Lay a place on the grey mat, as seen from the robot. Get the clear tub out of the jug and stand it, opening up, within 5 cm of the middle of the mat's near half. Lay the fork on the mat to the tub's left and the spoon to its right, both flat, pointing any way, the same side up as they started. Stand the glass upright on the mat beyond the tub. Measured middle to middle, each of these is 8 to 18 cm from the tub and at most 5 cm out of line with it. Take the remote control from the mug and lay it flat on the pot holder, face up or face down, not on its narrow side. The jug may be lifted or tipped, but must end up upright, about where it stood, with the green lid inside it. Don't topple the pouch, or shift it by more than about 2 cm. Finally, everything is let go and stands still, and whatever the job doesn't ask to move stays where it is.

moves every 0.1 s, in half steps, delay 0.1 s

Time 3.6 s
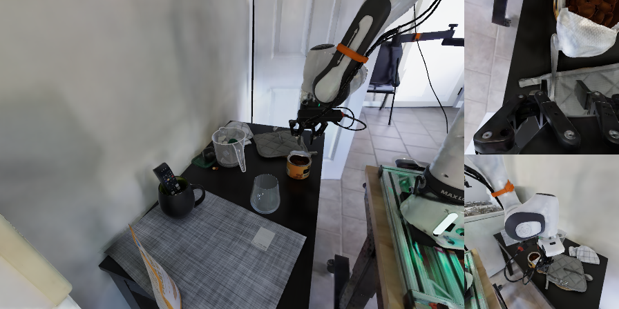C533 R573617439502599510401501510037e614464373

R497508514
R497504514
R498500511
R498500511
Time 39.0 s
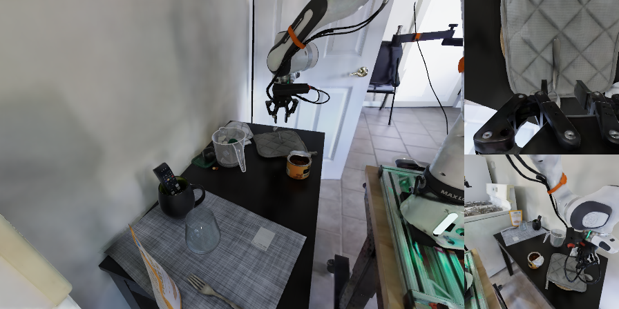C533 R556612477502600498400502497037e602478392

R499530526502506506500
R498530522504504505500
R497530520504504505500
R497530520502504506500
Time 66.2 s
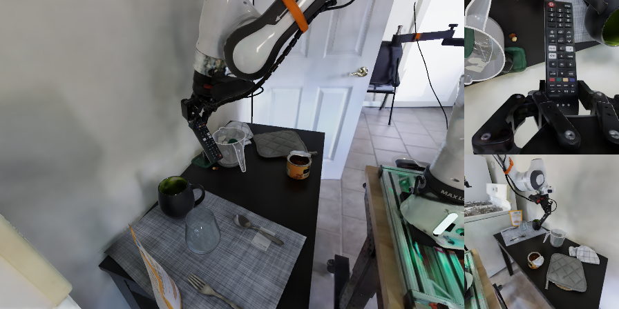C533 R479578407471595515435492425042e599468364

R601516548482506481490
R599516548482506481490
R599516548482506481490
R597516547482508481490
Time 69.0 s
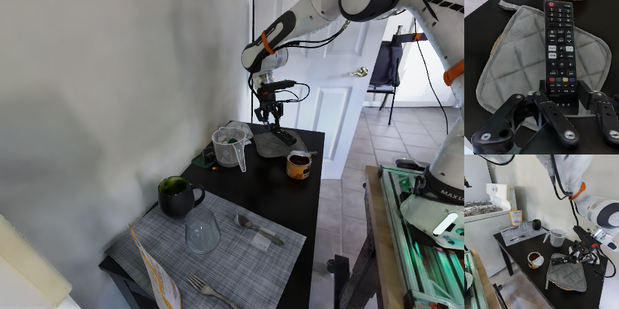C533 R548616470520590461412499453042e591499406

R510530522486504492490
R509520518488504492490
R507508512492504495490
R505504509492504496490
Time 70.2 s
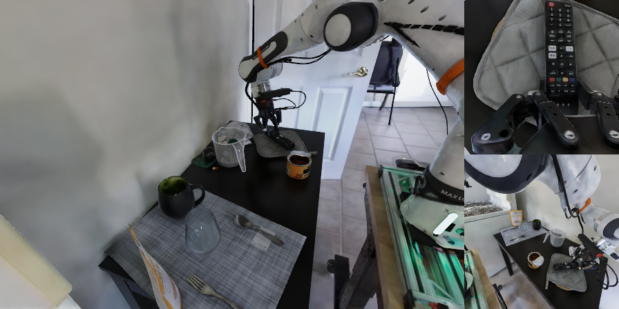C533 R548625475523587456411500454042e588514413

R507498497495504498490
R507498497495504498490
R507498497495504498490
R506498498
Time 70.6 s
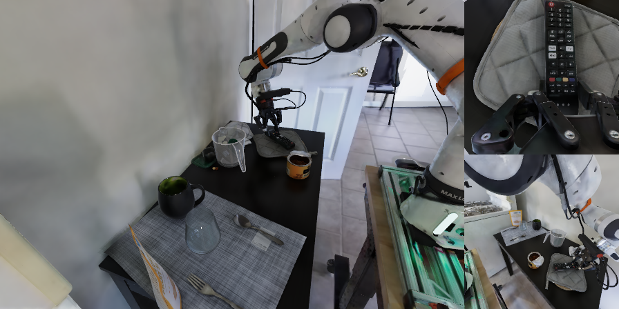C533 R549626475523586454411500455042e589515413

R504498499
hold
hold
hold
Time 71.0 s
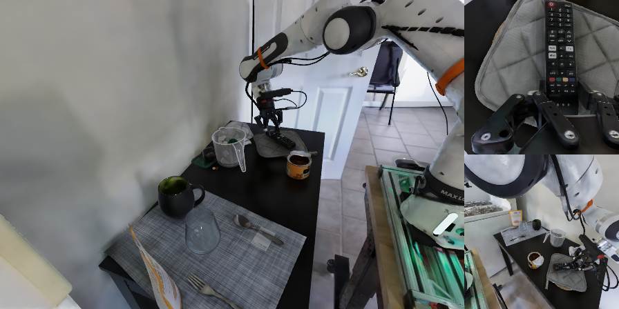C533 R549626475523585453410500456042e589516414

hold
hold
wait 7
R500498500502500499518
R500498500502500499518
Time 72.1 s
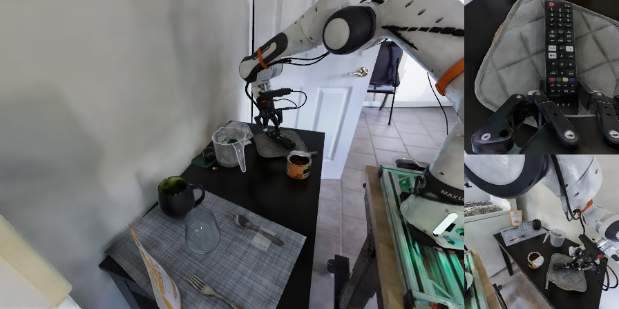C533 R549626474523585453410500456042e589516414

R500498500502500499518
R503498501502500499513
R503498501500500500505
hold
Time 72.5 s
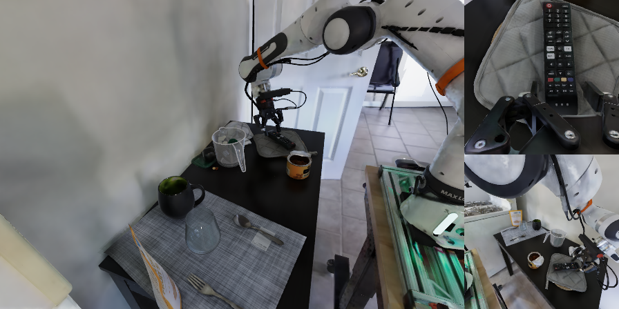C533 R549625474523585453410500456059e589516414

hold
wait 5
R494474496501500504500
R488446492500502506500
R456424474501506515500
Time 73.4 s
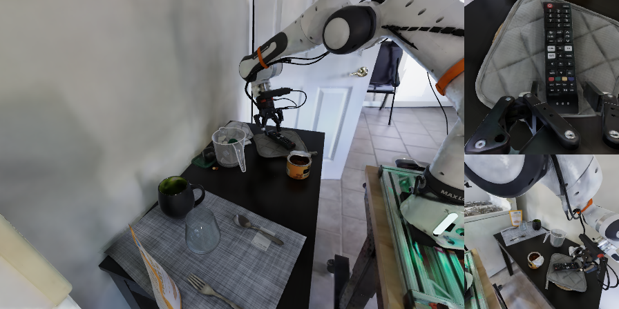C533 R548624475523586454410500456059e589514413

R427410453501510521500
R414418441502512523466
R413432439503512520466
R419450443505512519468
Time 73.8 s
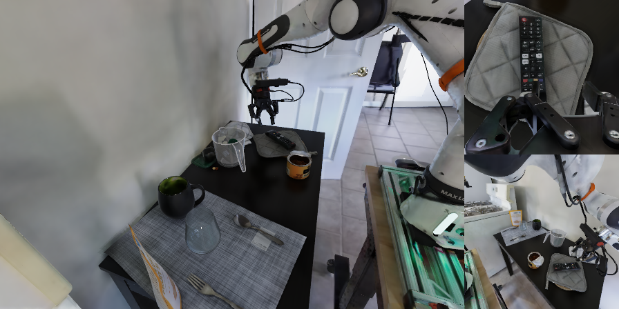C533 R539612471513587453409492460053e590507410

R422464446504514518477
R425470449505514519485
R425470449505514519494
R423470450505514519500
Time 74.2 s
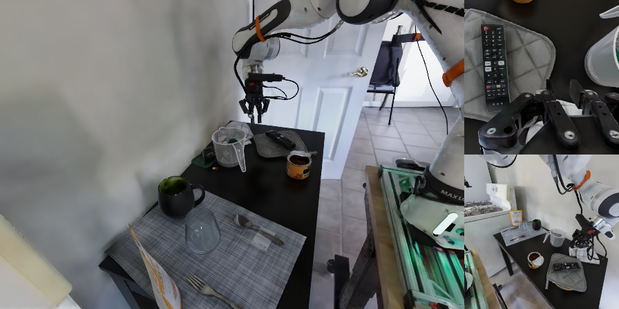C533 R525604463501589454408483465025e590498405

R421470449505514519500
R419470449504514518500
R419474449504512518500
R420480451504512518500
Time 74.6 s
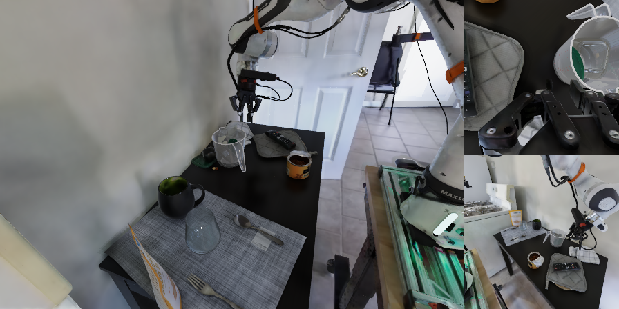C533 R514599457492589455408476469025e590494401

R425484453504512518500
R444490463505512513500
R456500469504510511500
R464508473504508509500
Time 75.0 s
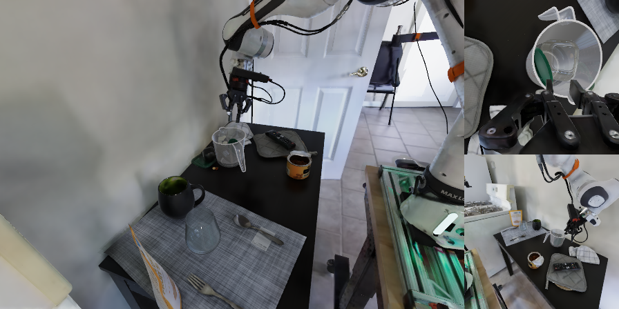C533 R502596450483588457409469473025e589491398

R467512476503508507500
R471514479503506507500
R474512482504506505500
R475510486504506505500
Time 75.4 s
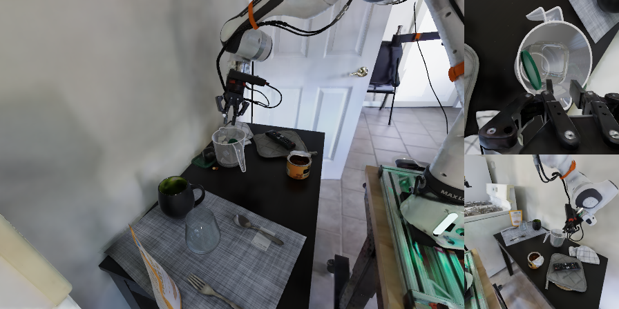C533 R498598447479588457410466474025e589490397

R478508487504506505500
R478508487502506506500
R478508487502506506500
R481506490503506503500
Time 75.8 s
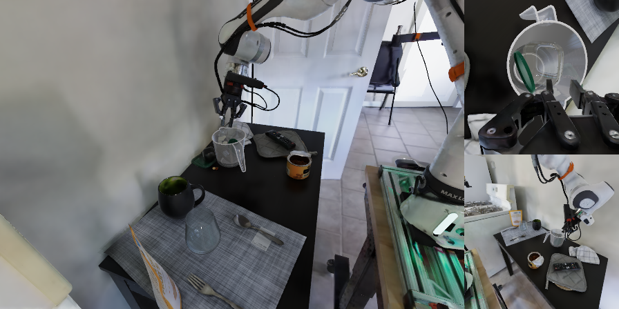C533 R496598445477588457410465475025e588490396

R486506492
R490504495
R492504496
R495504498
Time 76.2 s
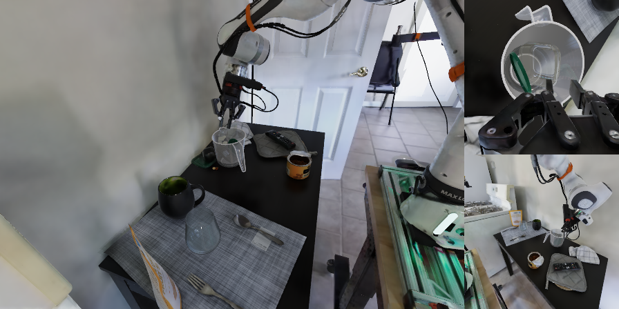C533 R495599444477588458410465475025e588490396

R496504500
R497502497
hold
hold
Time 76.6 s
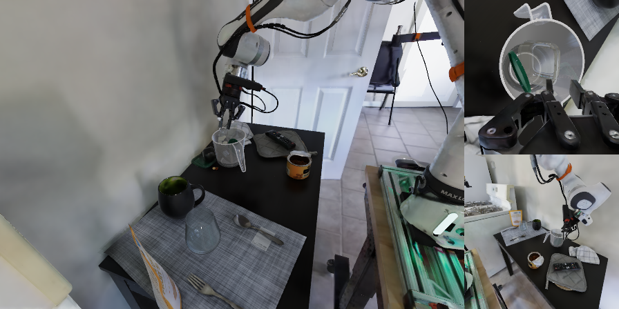C533 R494599444476588459410464476025e588490395

hold
hold
hold
hold
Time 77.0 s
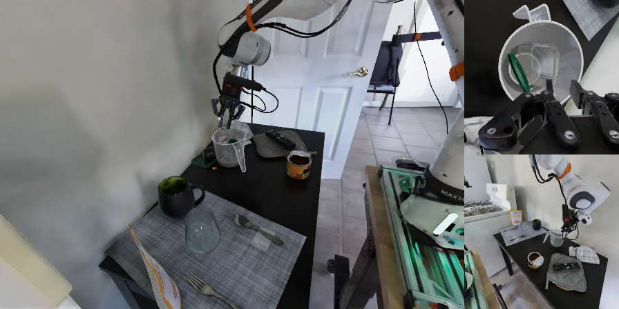C533 R494599444476588459410464477025e588489395

hold
R497520480
R495536459498498501500
R495550446
R493554443
R495548457
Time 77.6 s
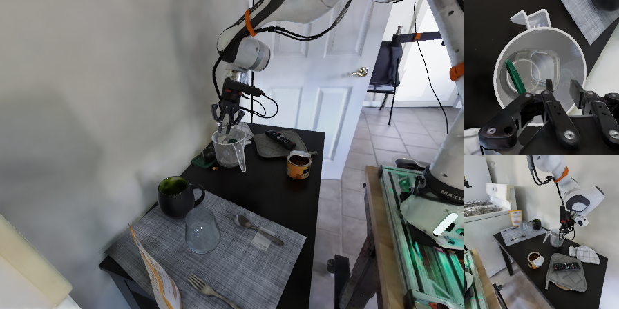C533 R493605437476588459409464478025e588489394

R493540471
R491536482
R489534489
R489530493
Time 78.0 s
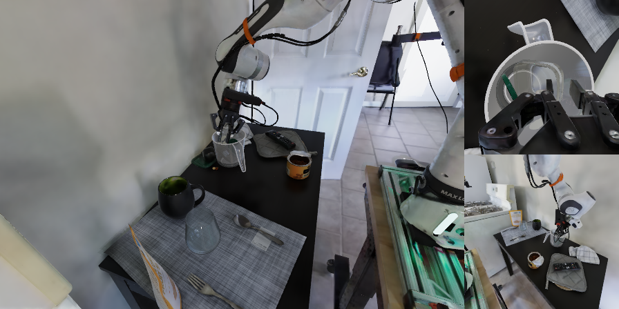C533 R493609433476588459409465478025e586489393

R488528496
R489522500
R490518502
R490518502501496504491
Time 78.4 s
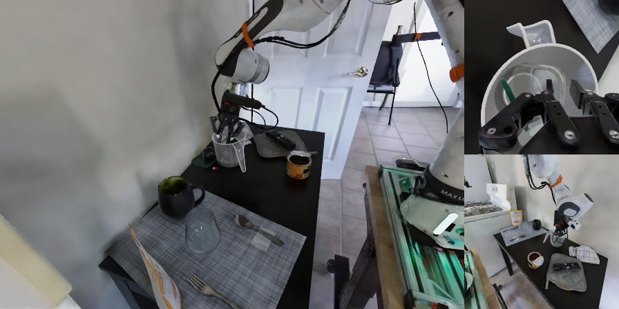C533 R493611432476588459409465478025e586490393

R487522500501496504491
R489520500501496502476
R491516499501496502484
R492510501501496502485
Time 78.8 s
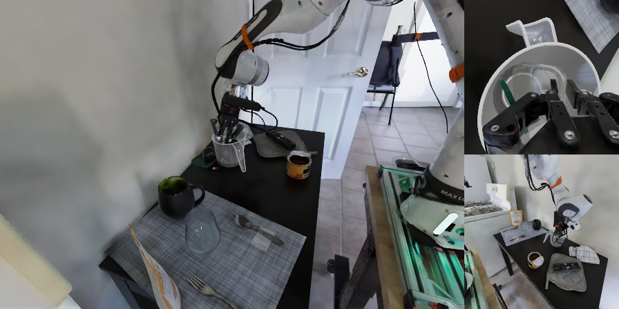C533 R492613431476588459409465477011e585490393

R493508503499496503493
R493506505
R493506505
R493506505
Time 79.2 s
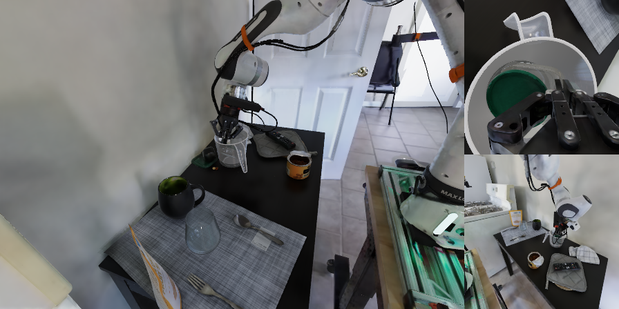C533 R492614431476588459410464476003e585491393

R493504505
R493502505
R495500504
R497498503
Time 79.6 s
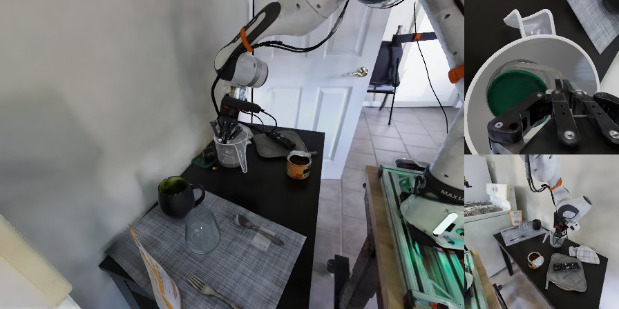C533 R491614432476588459410464476003e585491394

R500484504490500508496
R503470507480500516496
R508458510472500523496
R514452514467500527496
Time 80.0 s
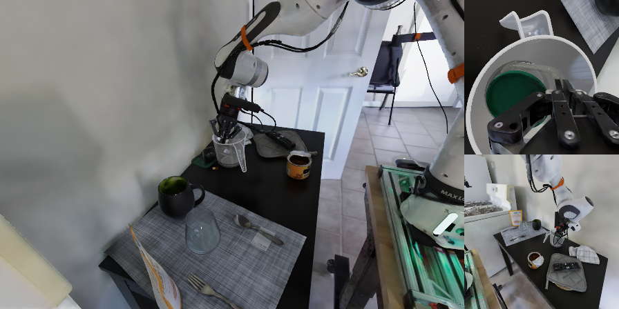C533 R490612432472585455412458478003e586492396

R514450514466498528496
R512450508464498529496
R508448504467498527496
R504448500469498525496
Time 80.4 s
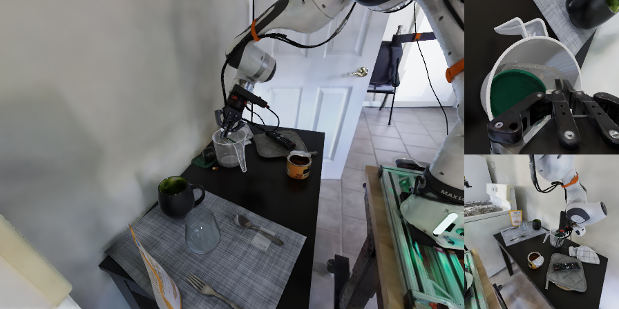C533 R492605435460571442419443486003e591493402

R503442497475498520496
R500436494480498514496
R499424492488498507496
R500412489493498503496
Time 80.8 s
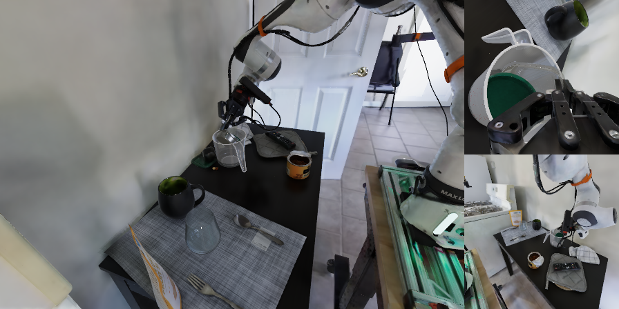C533 R492596436452558434427432494003e595494406

R504408488
R508404486
R512416487498502494496
R516430485497502493496
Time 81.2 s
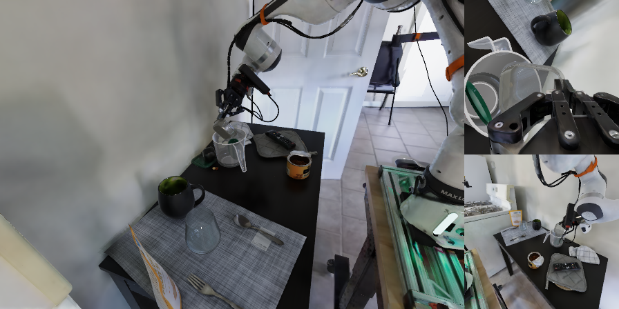C533 R491585437451556433429430493003e597492405

R518454485497502493496
R518474485495502491496
R518488485495502491496
R518494485495502491496
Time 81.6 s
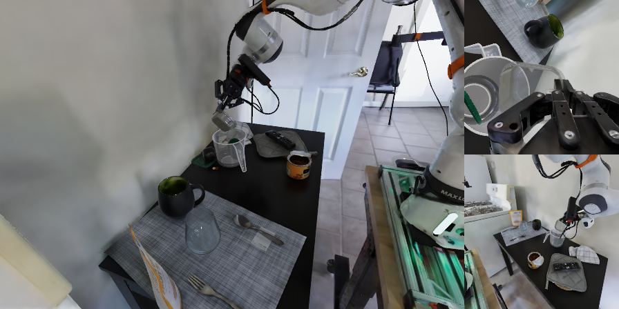C533 R491579437451556433429430493003e598489403

R516494485497502493496
R516494485497502493496
R516496485497502493496
R515496488
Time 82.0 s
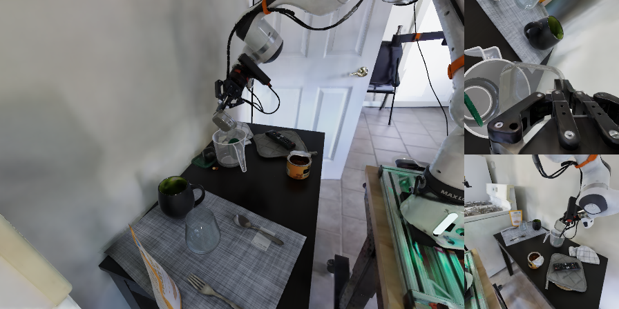C533 R491579436452556432428431495003e598489403

R512496491
R509498495
R506500498
hold
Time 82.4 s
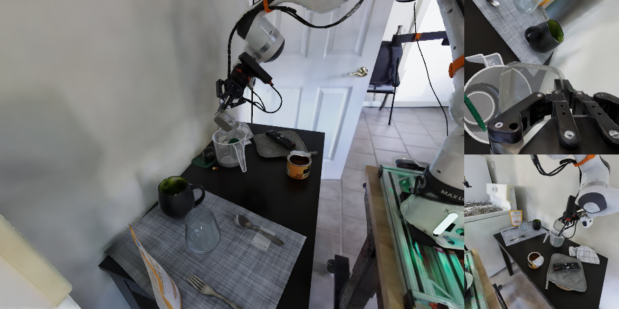C533 R493578435452556432427432496003e599488402

R501504502
R500504504
R500504504
R500504504
R500504504
R499504503
R499504503
R497504503
R497504503
R497502503
R497502503
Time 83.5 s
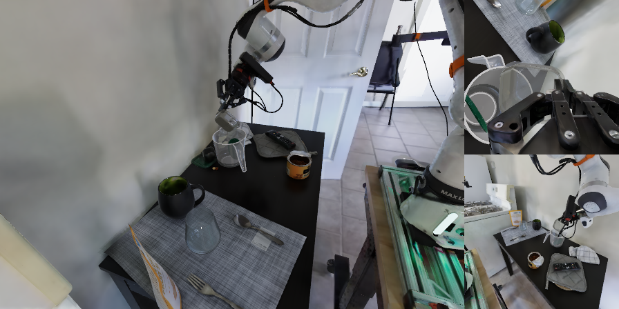C533 R493578434453556432426433496003e599487401

R497502503
R497502503
R507492480508496499496
R520482456514492497496
R528482427519488495496
R534482404522488492496
R538484390524488491496
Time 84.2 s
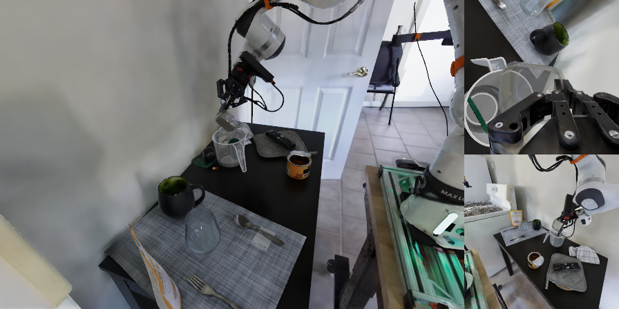C533 R494577431456560433426434490003e599484398

R542492384526488490496
R544498385526488490496
R545504387524488491496
R546508389524488491496
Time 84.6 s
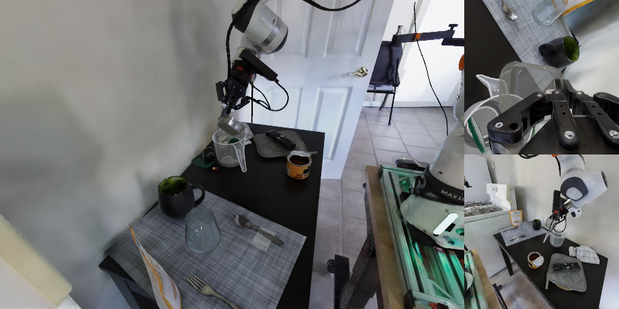C533 R497576416463569438423440478003e602475387

R545510391524488491496
R543512392524488491496
R541512393524488491496
R539514393524488491496
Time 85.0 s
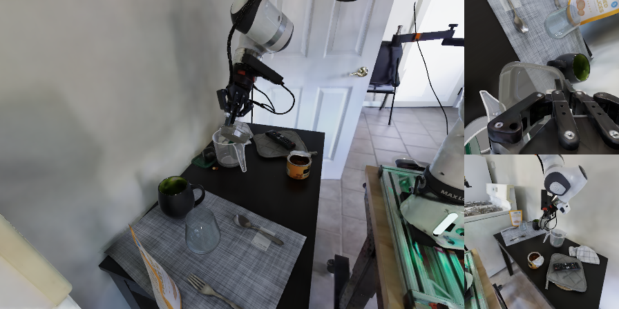C533 R500578399471578445423446464003e605468375

R538514396524490491496
R539516398526490490496
R537518399526492488496
R537518401526492488496
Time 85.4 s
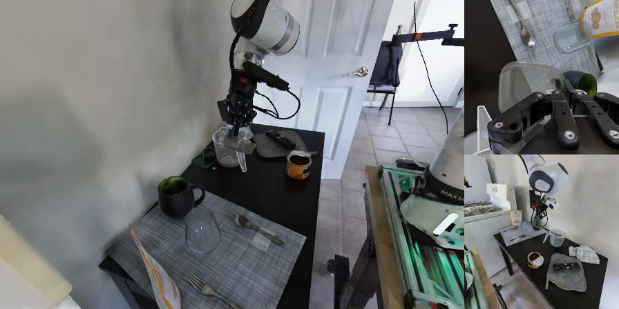C533 R503580386477584451424453455003e607465367

R536520401524492489496
R534522402524490491496
R533524404524490491496
R531526407524490491496
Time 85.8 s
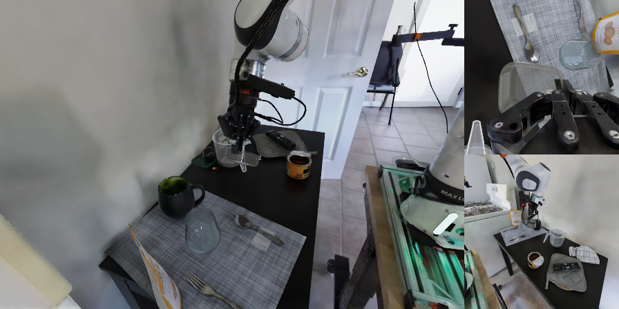C533 R505583371484590460425462445003e610462359

R529528408524492491496
R528528410524492491496
R526532411524492491496
R525534412524492491496
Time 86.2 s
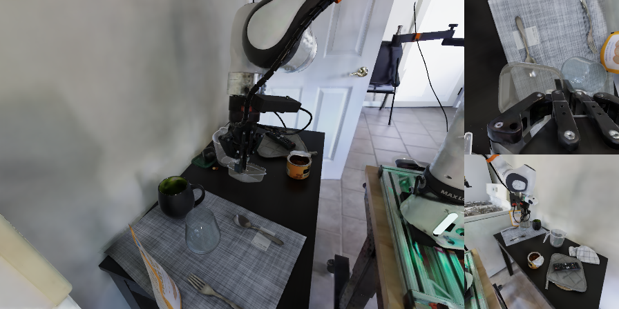C533 R507588355491595471428474436003e611462354

R523536412522492492496
R519540414522490492496
R515546415522490490496
R511552415520490490496
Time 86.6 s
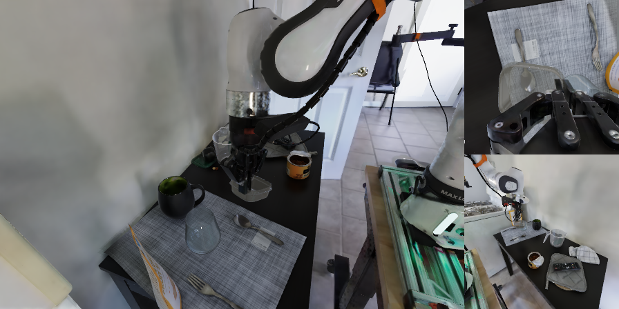C533 R509592344496598482431484429003e610462351

R505560417520492490496
R499566417517492489496
R492568417517492489496
R484574423515492490496
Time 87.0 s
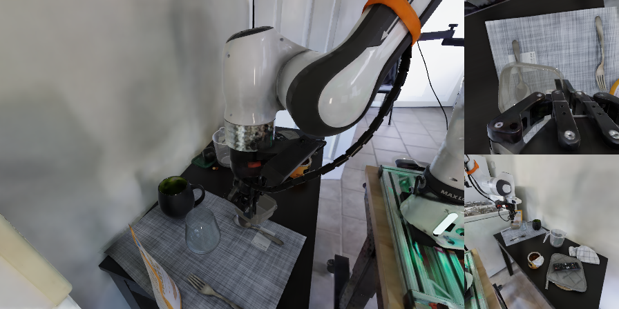C533 R511600331501600496436498423003e603464351

R477580427515492490496
R475586434517492487496
R474588452517492487496
R475584467516494485496
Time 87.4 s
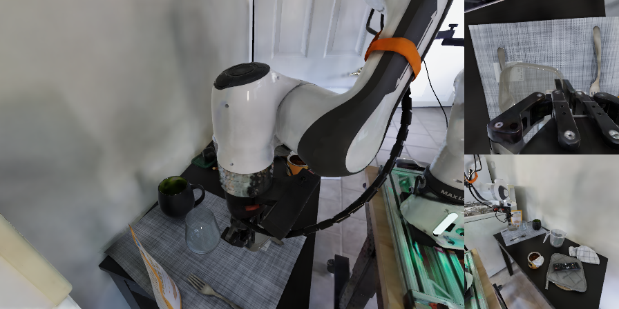C533 R509609322503600504440505420003e593469352

R474574482514496486496
R478562491513496489496
R481550494511498489496
R486540497510498492496
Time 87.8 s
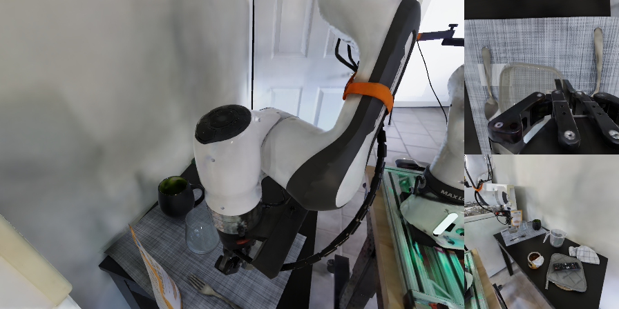C533 R506619318507599510443512419003e582476352

R490528497508500493496
R494524500506500493496
R494522502506500493496
R495522504506502493496
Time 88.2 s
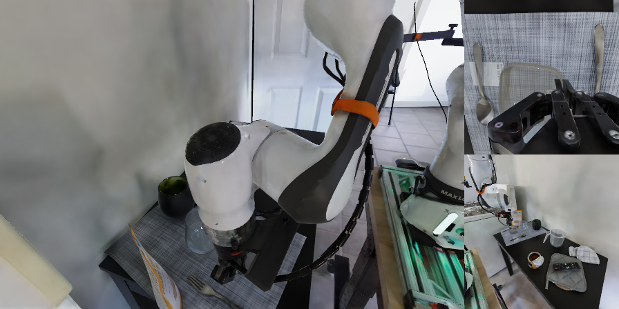C533 R504623317508599512444514418003e578480351

R495524504506502493496
R495524504504502494496
R499520503505502496496
R501514504505502496496
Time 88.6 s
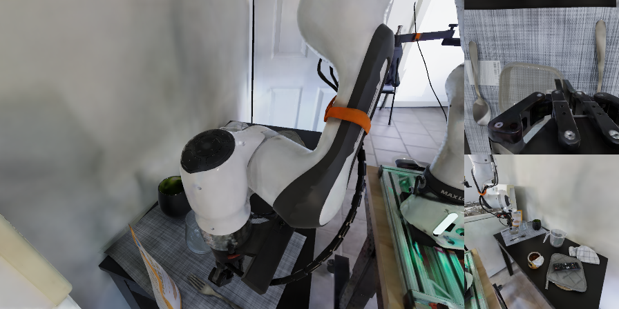C533 R503626318508599513444515418003e576481351

R503510501
R503506501
R503506501
R503506501
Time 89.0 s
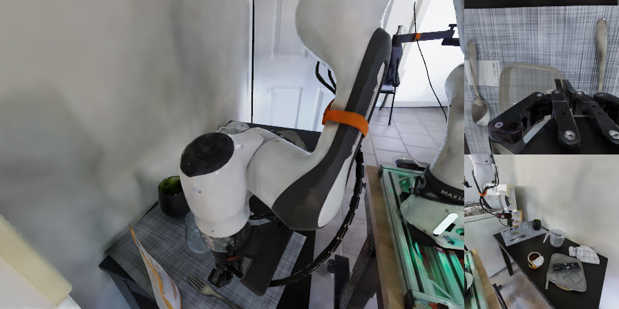C533 R503626318508599513444515418003e575482351

R503506501
R503504501
hold
hold
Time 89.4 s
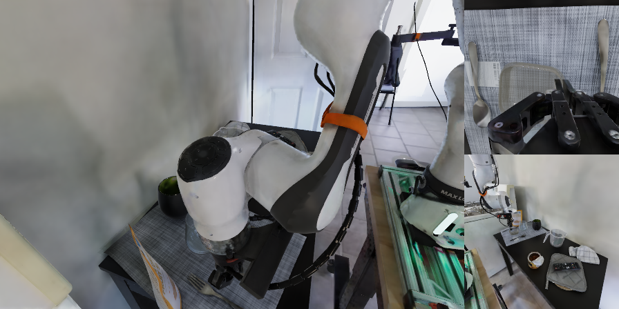C533 R503627318510598514444517419003e575483350

hold
hold
hold
hold
R500500500500498500518
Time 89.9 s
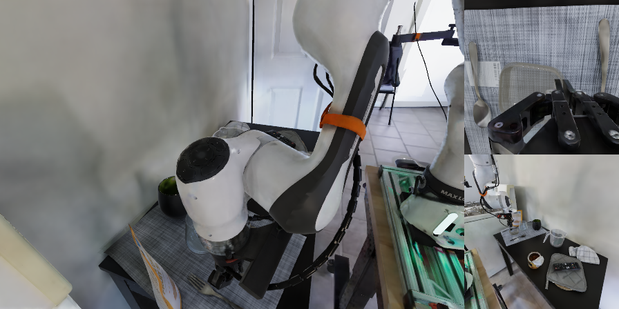C533 R503627318510598515444518419003e575483350

R500500500500498500518
R500500500500500500518
R502500499500500500509
hold
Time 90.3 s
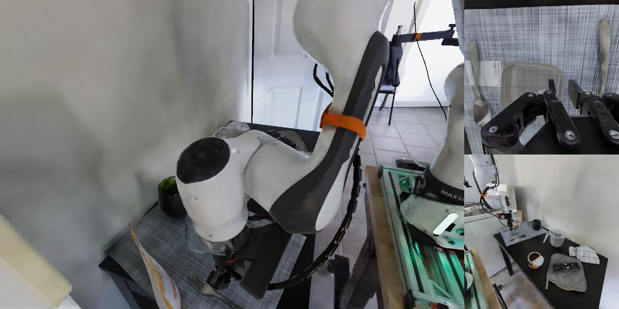C533 R503627318510598515444518419022e575483350

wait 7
R500470500
R500440500
R504412500
R511390500
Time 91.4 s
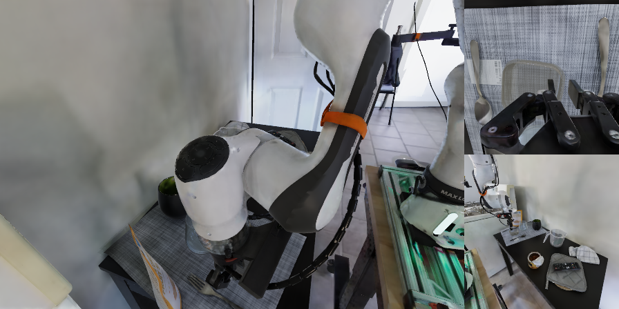C533 R502623318510598516444519419021e577481350

R535370508
R561362515
R586360525
R604360532
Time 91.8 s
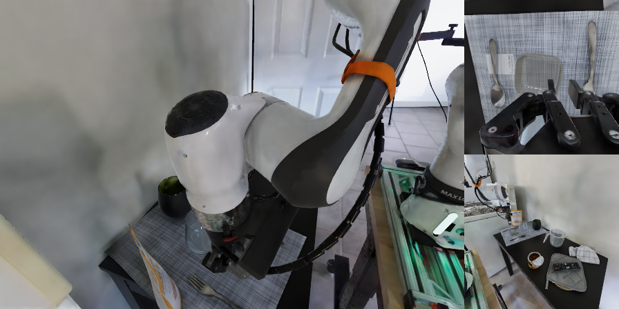C533 R505606318510598515443518420021e588473348

R597382532
R588404529
R564440523
R544470515
